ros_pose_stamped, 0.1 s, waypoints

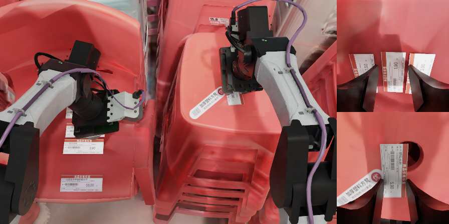R 507 -218 91, 42 3 -91, 7 -100 0, 36. L 443 109 21, 5 -35 -93, -100 0 -5, 47. Camera 2 -1 928, 47 -6 -88, -3 -100 6
right_pose: {position: {x: 0.5072, y: -0.2182, z: 0.0910}, orientation: {x: -0.976, y: -0.036, z: -0.213, w: 0.005}}
right_gripper: {position: 0.0358}
left_pose: {position: {x: 0.4431, y: 0.1094, z: 0.0212}, orientation: {x: 0.693, y: -0.698, z: 0.145, w: 0.110}}
left_gripper: {position: 0.0475}

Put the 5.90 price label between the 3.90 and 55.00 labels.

right_pose: {position: {x: 0.5017, y: -0.2121, z: 0.1210}, orientation: {x: -0.978, y: -0.037, z: -0.205, w: 0.014}}
right_gripper: {position: 0.0290}
left_pose: {position: {x: 0.4435, y: 0.1084, z: 0.0229}, orientation: {x: 0.694, y: -0.697, z: 0.148, w: 0.109}}
left_gripper: {position: 0.0468}
